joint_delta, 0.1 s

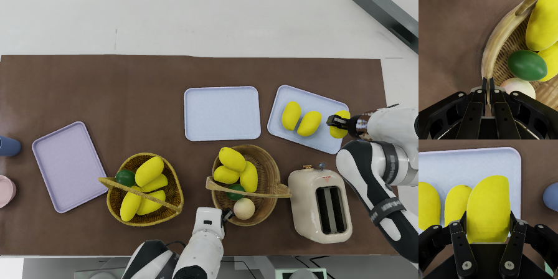R joints 0 7 -7 -120 -3 140 17, 622 -472 106, 24 -6 -97, -35 -93 -3, 61. L joints 22 -17 -83 -137 -27 151 -80, 323 -60 75, 22 -24 -95, 64 -70 33, 6. Camera 454 -4 851, 16 -2 -99, 0 -100 2

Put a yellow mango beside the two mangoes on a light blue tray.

R494527496505486530474460 L500500500500500500500494
